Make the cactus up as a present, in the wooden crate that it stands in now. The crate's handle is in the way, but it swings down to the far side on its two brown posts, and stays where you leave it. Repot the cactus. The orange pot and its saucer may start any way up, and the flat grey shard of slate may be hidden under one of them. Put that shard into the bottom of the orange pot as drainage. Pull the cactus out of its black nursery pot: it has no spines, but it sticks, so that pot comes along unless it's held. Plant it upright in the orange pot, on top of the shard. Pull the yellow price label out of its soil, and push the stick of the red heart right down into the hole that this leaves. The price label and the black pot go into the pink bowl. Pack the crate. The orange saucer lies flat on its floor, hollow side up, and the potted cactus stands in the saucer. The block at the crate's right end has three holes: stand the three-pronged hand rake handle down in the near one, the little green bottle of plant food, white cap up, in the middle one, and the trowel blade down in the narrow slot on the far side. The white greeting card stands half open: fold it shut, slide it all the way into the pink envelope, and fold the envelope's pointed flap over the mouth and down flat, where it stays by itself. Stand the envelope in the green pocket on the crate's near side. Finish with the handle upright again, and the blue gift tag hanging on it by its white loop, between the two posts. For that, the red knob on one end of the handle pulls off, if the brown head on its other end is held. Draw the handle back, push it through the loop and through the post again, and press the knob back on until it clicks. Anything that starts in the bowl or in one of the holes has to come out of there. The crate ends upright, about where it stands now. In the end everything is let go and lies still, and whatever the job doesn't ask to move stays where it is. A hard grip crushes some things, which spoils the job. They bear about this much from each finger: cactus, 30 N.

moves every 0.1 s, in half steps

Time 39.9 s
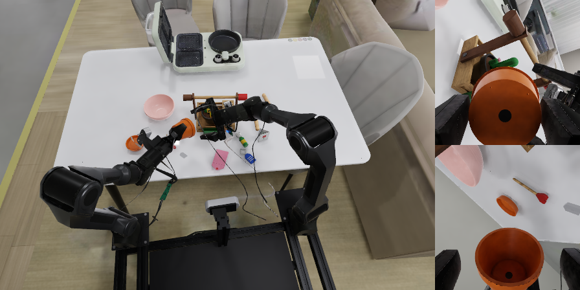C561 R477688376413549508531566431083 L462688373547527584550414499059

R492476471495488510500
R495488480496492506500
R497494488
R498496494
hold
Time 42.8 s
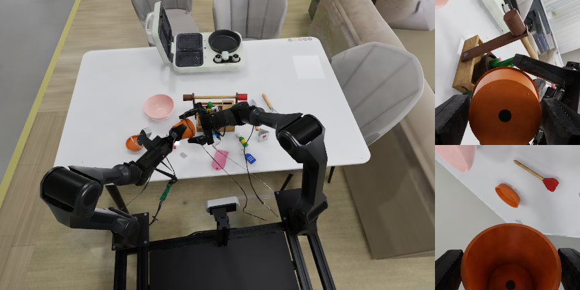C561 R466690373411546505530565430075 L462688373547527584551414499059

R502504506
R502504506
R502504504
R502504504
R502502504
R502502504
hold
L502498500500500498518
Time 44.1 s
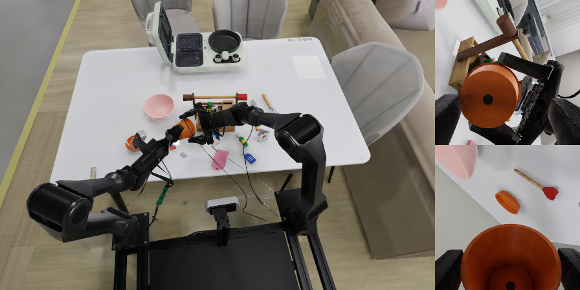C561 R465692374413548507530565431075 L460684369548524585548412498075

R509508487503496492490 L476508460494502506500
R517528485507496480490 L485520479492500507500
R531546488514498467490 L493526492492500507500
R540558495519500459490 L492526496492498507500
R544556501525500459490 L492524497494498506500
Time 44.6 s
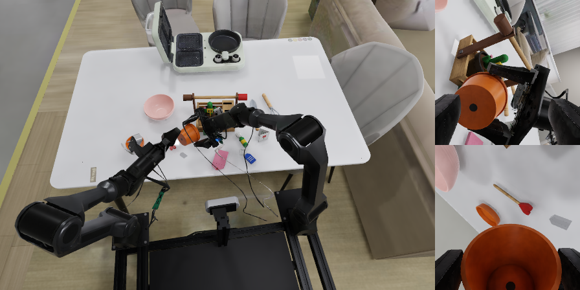C561 R471699372421561508544564437075 L458682364549524584548412497075

R548552507529502460490 L492524497494498506500
R549544515534502462490 L494520498494500506500
R549536523538502462490 L496516500496500504500
R546526531542502465490 L498512500
R544516539546502469490 L500506500
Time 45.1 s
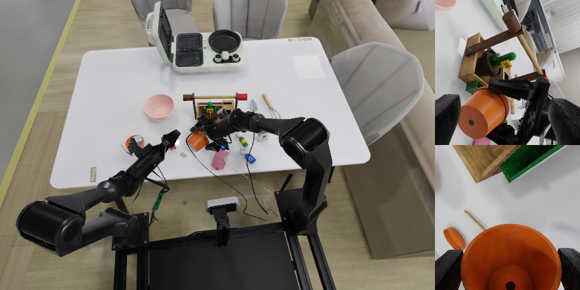C561 R479707372438576518562562452075 L457685364548527584550413499075

R539504545552500473490
R533494548554500477490
R525482550557496482490
R517472551559494486490
R507460549563492490490
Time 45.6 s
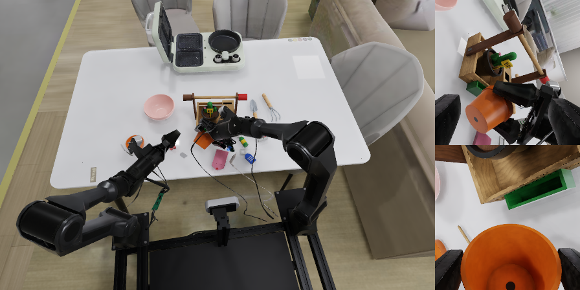C561 R484707376446577535573563473075 L457685364548527583550413499075

R499452546565490494490
R489442541564486498490
R482434537566482502490
R472428528566478506490
R463422518563476512490
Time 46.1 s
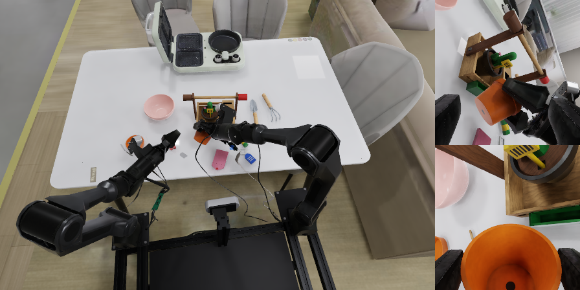C561 R484702378445567550578563502075 L457685363548527583550413499075

R450414503559470518490
R442408492559466522490
R443418488557464522490
R447428485555462520490
R458450493553464511490
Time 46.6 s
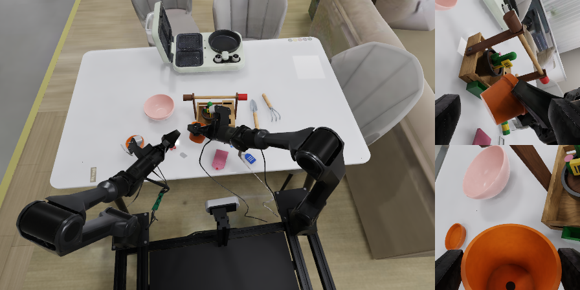C561 R479695376434554553574559533075 L457685363548527583550413499075

R468466500554464505490
R476482504556464500490
R481494509554466497490
R486500507552466495490
R486500505552466497490
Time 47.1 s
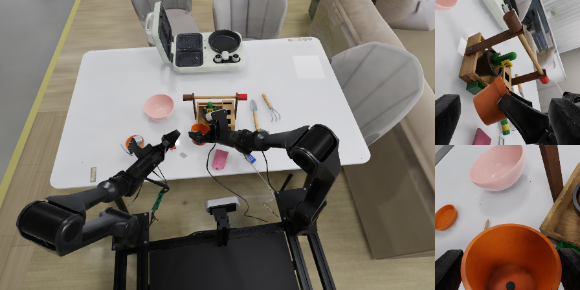C561 R480700377430550551571538560075 L457685363548527583550413499075

R484498501552464497490
R484498497550462499490
R480486497540470507490
R480482493535472510490
R479478491533474510490
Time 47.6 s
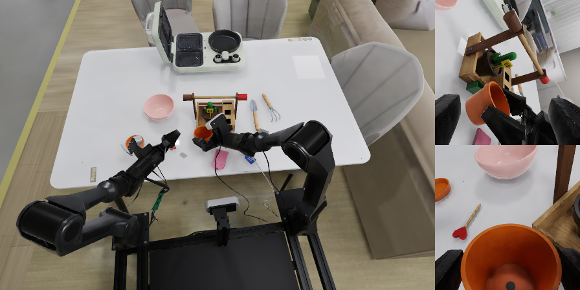C561 R482706377427549549563518576075 L457685363548527583550413499075

R481480491533474510490
R479478491529476512490
R479478491527478514490
R479478489525478516490
R481478487525478516490
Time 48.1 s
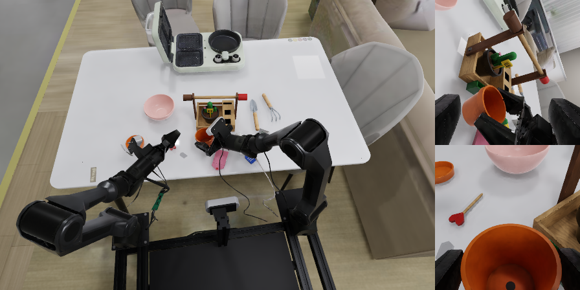C561 R484709377425548546554504584075 L457685363548527583550413499075

R481476489523480515490
R479470491519484519490
R477466490515486521490
R474464492513488523490
R474464492511490523490
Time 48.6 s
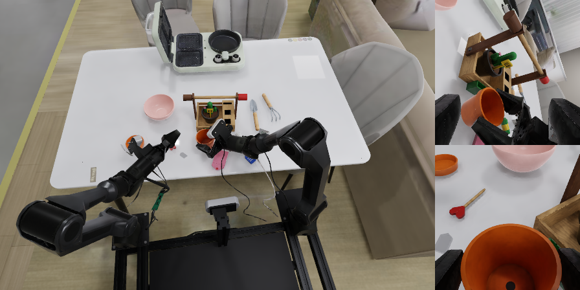C561 R484710376424547545551499586075 L457685363548527583550413499075

R474464492511490521490
R476464492511490521490
R476464492509490521490
R480466495509492521490
R484468499507496518490
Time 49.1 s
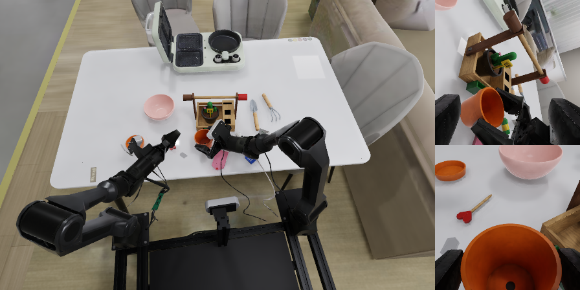C561 R482709375421543543548499588075 L457685363548527583550413499075

R488474499505498514490
R492480501503498510490
R494486502502500506490
R496492500
R498496500
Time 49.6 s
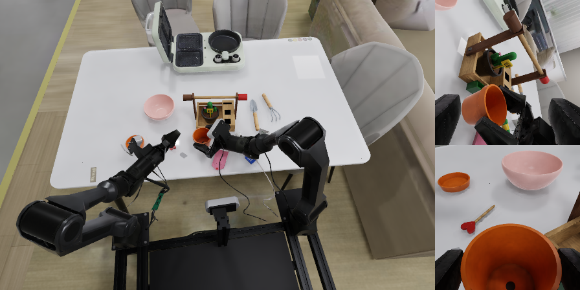C561 R481706375418538543547500588075 L457685363548527583550413499075

R498496500
hold
hold
R500508500 L495512516490494505500
R500516500 L492526532481490511500
R502526500500500502490 L487542545469486514500
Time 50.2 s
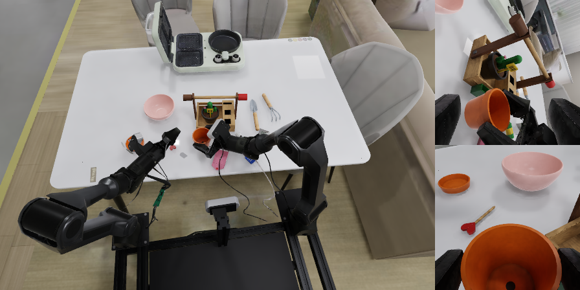C561 R481707375418537543547501588075 L456687367545532583552415505075

R504534498 L483552549463484518500
R504530498 L483554545459482517500
R506524500500500502490 L484556539455482517500
R506516502 L484554529455482517464
R506512504 L489554519453486515464
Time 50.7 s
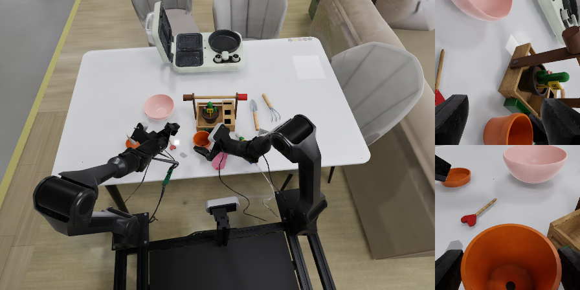C561 R481712375417536543547502588075 L452697376530559575559426534052

R504508502 L493552510453488515479
R504504502 L494548504451488513500
R504504502502500498514 L496544494451490515500
R504504502502500498510 L499542486449492513500
R504502502502500498507 L504538476449494511500
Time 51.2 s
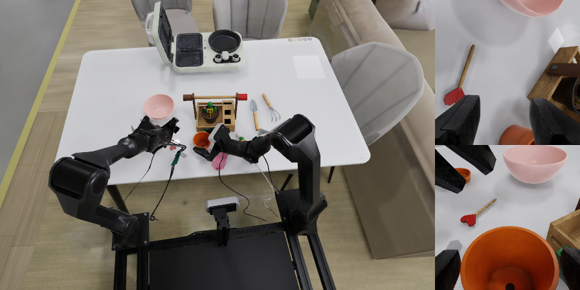C561 R481712375417536543546502589082 L451706378519581556559445559040

R504504502 L506536468447496511500
R504506500 L511530461445496509500
R504504500 L511526455445498509500
R502504500 L513520447443500508500
L516514441441502508500
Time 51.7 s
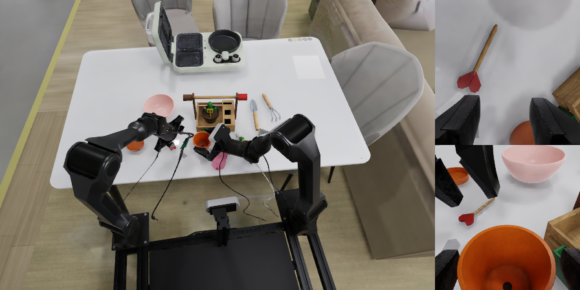C561 R481712375417536543547501588083 L454712376514595530558468575040

R515496491 L518506433439502506500
R531490484 L519500425439504506500
R543470479500504498500 L517494423444506504500
R547448479504506498500 L515490423448506505500
R543430483504508496500 L508488432460506503500
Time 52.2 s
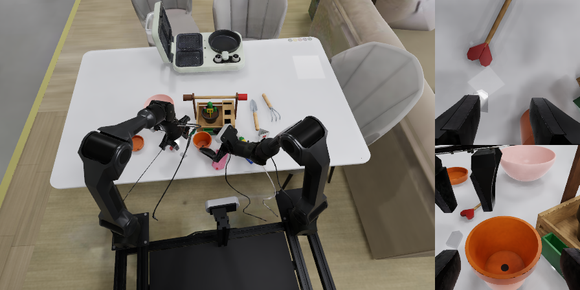C561 R488707372419537546549500587083 L459713371513599504559489580040

R543426491503514492500 L502488442470504504500
R532446496501512492500 L495488446476504504500
R534450498501514492500 L495486448480504503500
R536446498499518490500 L495486448482504503500
R528458498499514492500 L495486450482504503500
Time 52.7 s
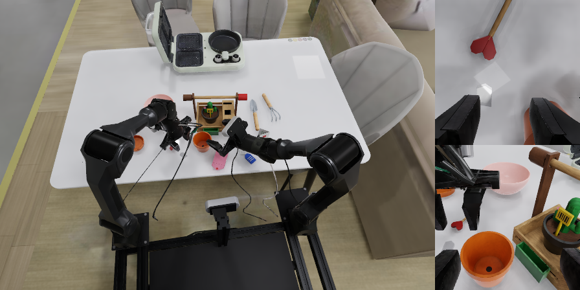C561 R497693373426538555558494582083 L459713369513599499559493580040

R538464506497518492500 L493486453482504503500
R549464517495522492500 L493490459484502503500
R549466519495524492500 L494496470488502503500
R557466522494526494500 L495500478492502503500
R567466524494530494500 L497502488
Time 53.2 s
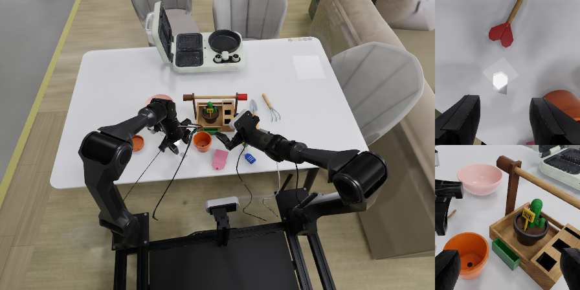C561 R507684375437541565569491572083 L459712364512599493561498580040

R573466525492530494500 L496502494
R575466517490530495500
R576468509488528495500
R568474504488526497500
R562478496486522497500
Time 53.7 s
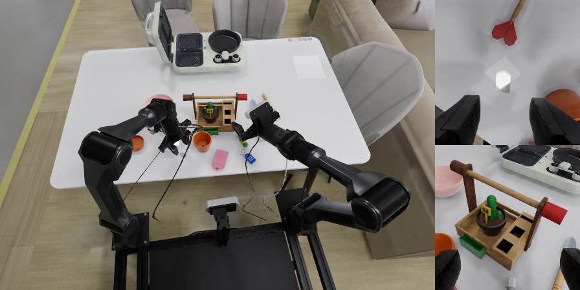C561 R521677377450545574581492559083 L459712363512599492561499579040

R555482491486520499500
R547486489486516499500
R539490490486512499500
R522498495490508497500
R516500495490504497500
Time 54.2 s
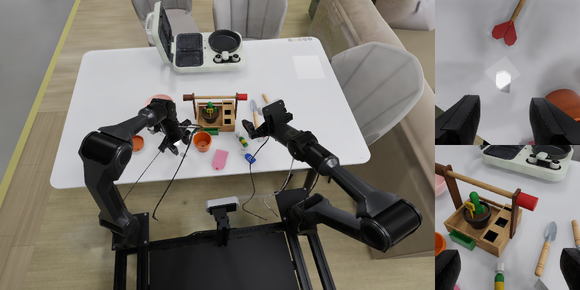C561 R531672373458548577587497549083 L459712363512599492561499579040

R514500495492504497500
R514500495492504496500
R510502497492504497500
R512502497490504497500
R512502497490504497500
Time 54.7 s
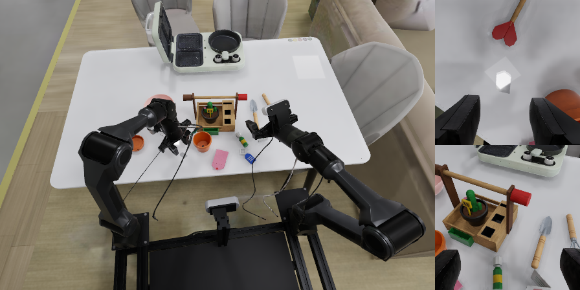C561 R534670371460550577589500546083 L459712363512599492561499579040

R512502497492504497500
R506506500492502497500
R502508504494500496500
R500510506494500496500
R498510506494500496500
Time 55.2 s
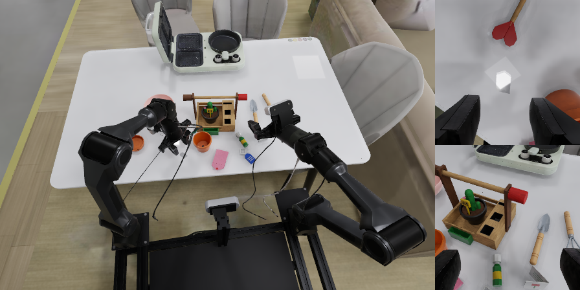C561 R536669370461550577589500545083 L459712363512599492561499579040

R498510506494500496500
R498510506494500496500
R498510506494500496500
R498510504494500498500
R498508502
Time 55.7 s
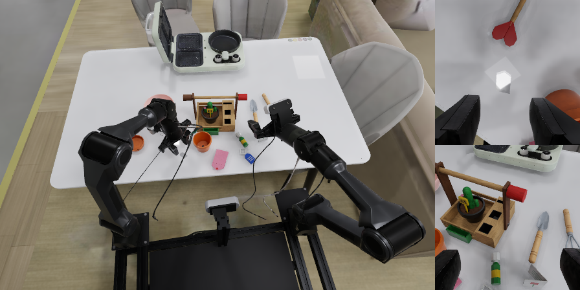C561 R536670371462552576590500545083 L459712363512599492561499579040

R498504500
hold
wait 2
L502520498500498500491
L504538496500498500491
L506540498500498500495
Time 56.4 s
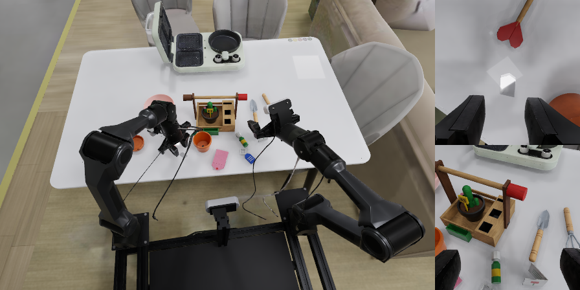C561 R536670371462553576590500545083 L458715362511599491561501580032

L508538503
L510534503
L510530503
L510528503
L512524503
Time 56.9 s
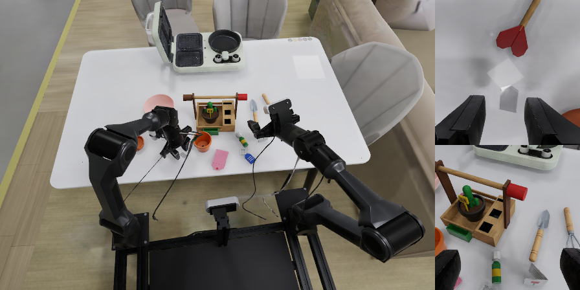C561 R536670371462553576590501545083 L458721362510599491560502580031

L512522503
L512520503
L510520503
L510516503
L510510503
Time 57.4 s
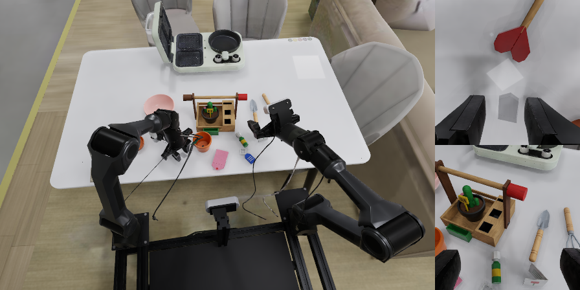C561 R536670371462553576590500545083 L459724362510599491560501580031

L510506503
L510504503
L508504503
L506504500
L504502500
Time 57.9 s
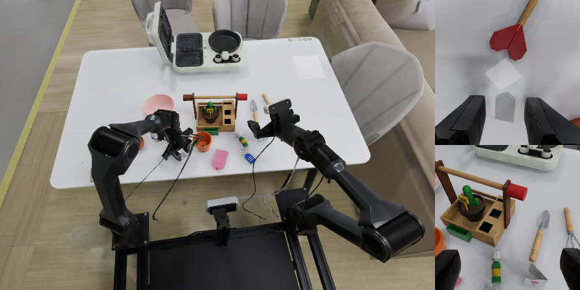C561 R536670371462553576590500545083 L459724362511599491560500580031

hold
L502502498
L502502498
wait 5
L500502498500498500478
L500502498500498500478
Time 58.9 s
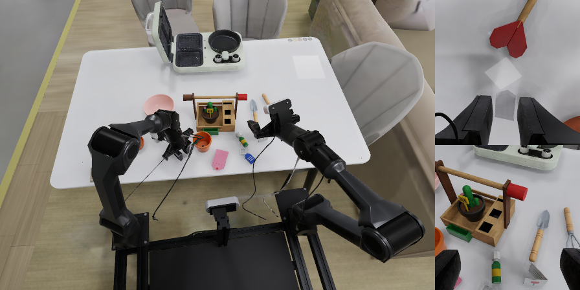C561 R536670371462553576590500545083 L460724362511599491560500580017

L498498500500498500490
L498498500500500500494
L498498500500500500494
L498498500500500500495
L498466500
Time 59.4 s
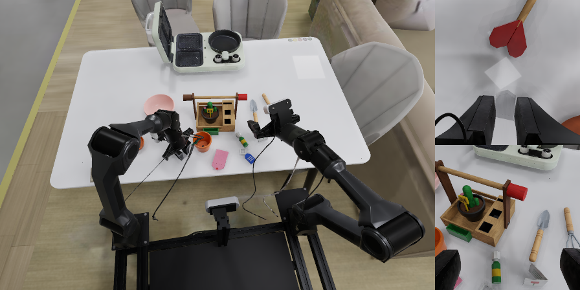C561 R536670371462553576590500545083 L460724362512599491560500580015

L496436498
L498440500
L498454504
L498442506
L497420508
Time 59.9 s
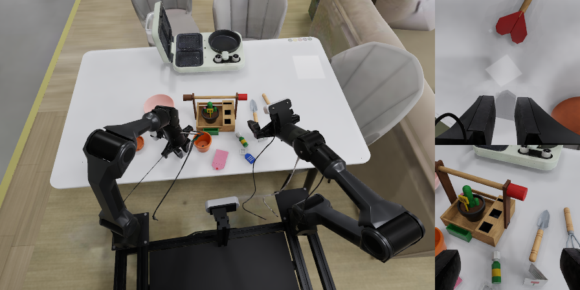C561 R536670371462553576590500545083 L460717361512599490559501580015

L507402512506492498490
L517398517508484499490
L533414524512474497490
L544426531514466495490
L552436537516462493490
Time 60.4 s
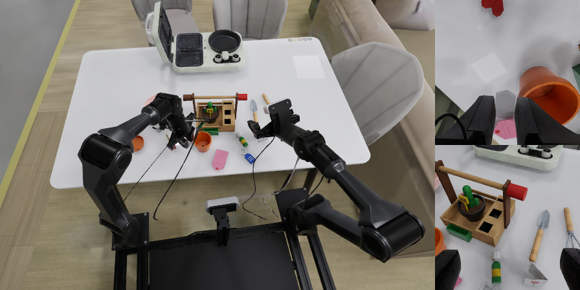C561 R536670371462553576590500545083 L467704364516599496549496587015

L553438541519460491490
L553444541517460491490
L551452543516462493490
L532464534512474497490
L520490531506482502490
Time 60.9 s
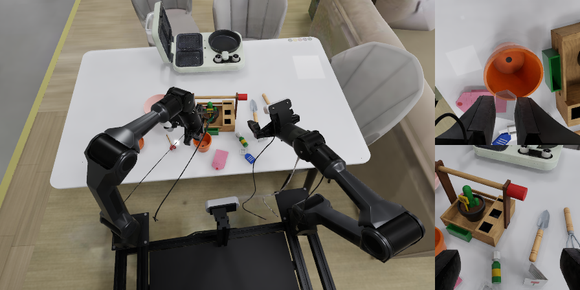C561 R536670371462553576590500545083 L478697368519598506526489596015

L512506529500488506490
L508508525498490506490
L503506518498494506490
L497500514498496506490
L493496512498498506490
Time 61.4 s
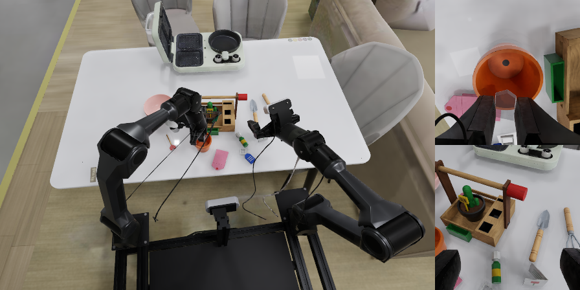C561 R536670371462553576590500545083 L481703370515599502521495598015

L493494512500500506490
L493494512500500506490
L493492512500500506490
L493492512500500506490
L493486510
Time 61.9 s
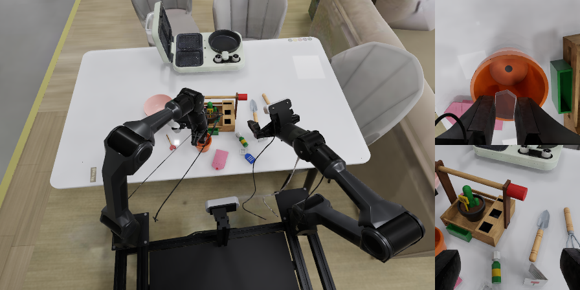C561 R536670371462553576590500545083 L481707370511599497521501598015

L491480509
L491476509
L493474510
L493474510
L493474512
L494478508
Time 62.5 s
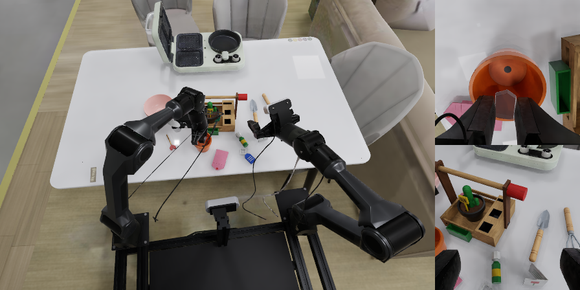C561 R536670371462553576590500545083 L481706371510599497521501598015

L494484506
L496488504
L498492504
L500496502
hold
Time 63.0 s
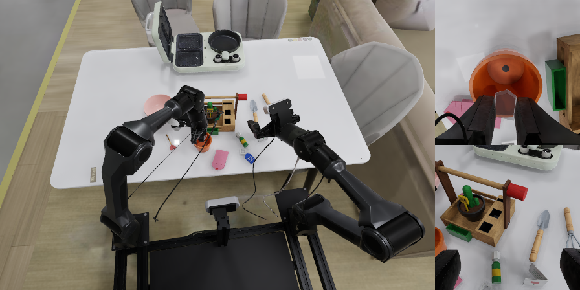C561 R536670371462553576590500545083 L480705371510599498521500598015

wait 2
L500510502
L500520502
L500534502
L500546504
L500552504
L500554504
L500548504
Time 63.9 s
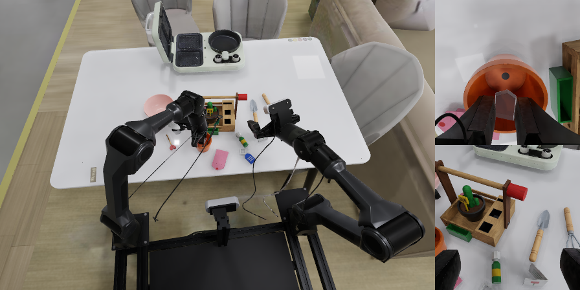C561 R536670371462553576590500545083 L480711371510599499521499598015

L500544502
L498534502
L498528502
L500522502
L500518500
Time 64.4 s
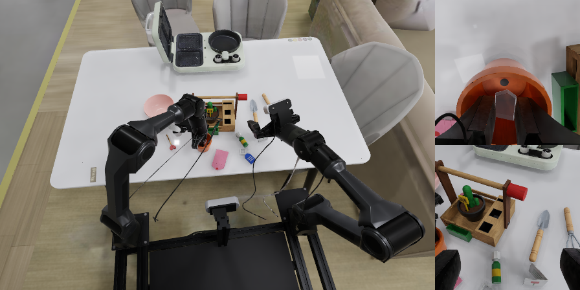C561 R536670371462553576590500545083 L480714371510599499521499598015

L498518500498502500514
L498516500498502500508
L498516500
L500514500
L500508500
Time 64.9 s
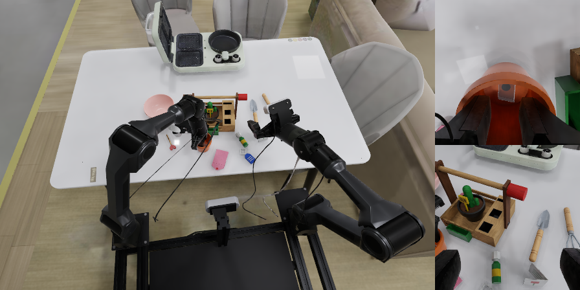C561 R536670371462553576590500545083 L480716371509600498522500598022

hold
hold
L498484500
L496466500
L490444507502498498500
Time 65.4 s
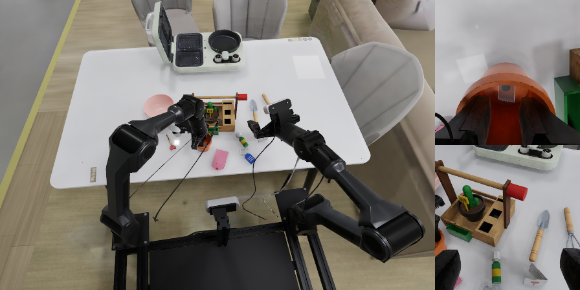C561 R536670371462553576590500545083 L479715372510599498522500598022

L483422515506498494500
L468402536515494487500
L457394551521490479500
L448390567528488476524
L445388573530488472524
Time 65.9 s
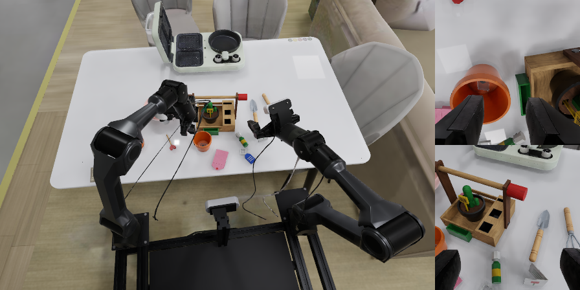C561 R536670371462553576590500545083 L471698381520598510514487598039

L447386577532488472512
L449384577534488470500
L459394578534490472500
L465404578534490472500
L486436563527494480500
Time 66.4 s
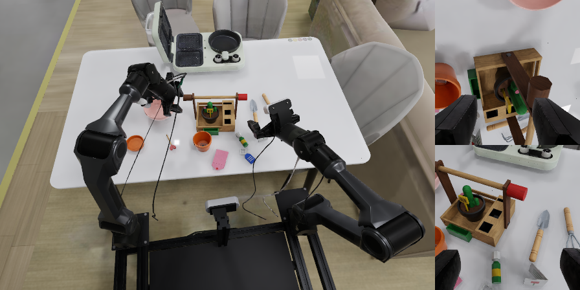C561 R536670371462553576590500545083 L461682395534590528502470595046

L501462546521496487500
L512480533515498491500
L514486531512498493500
L516490531512498493500
L516488529512498493500
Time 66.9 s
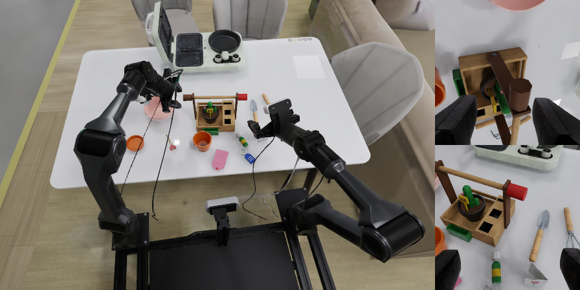C561 R536670371462553576590500545083 L460682399536588532500466594046

L514484525512498493500
L515480521510498493500
L513480517508498495500
L511480515508498495500
L511480515508498495500
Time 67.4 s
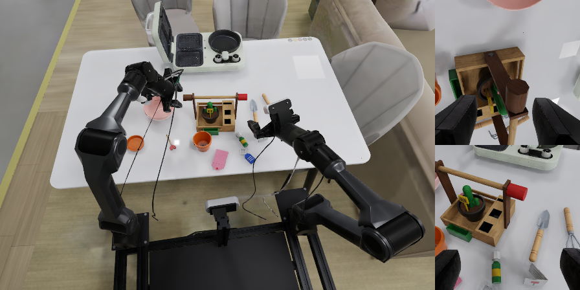C561 R536670371462553576590500545083 L461683400537587532500465594046

L511478515510498495500
L511480515508498495500
L507486510506500496500
L504490504
L502496502
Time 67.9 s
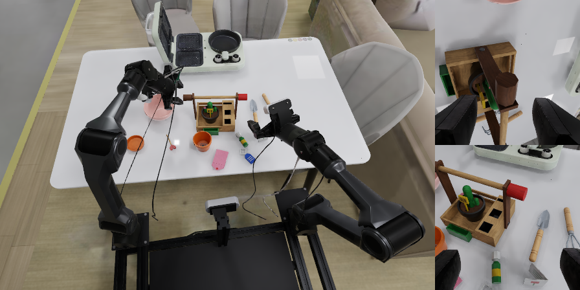C561 R536670371462553576590500545083 L462681402539585536498462593046

hold
hold
L509516509
L517534515
L523544519
L523550517
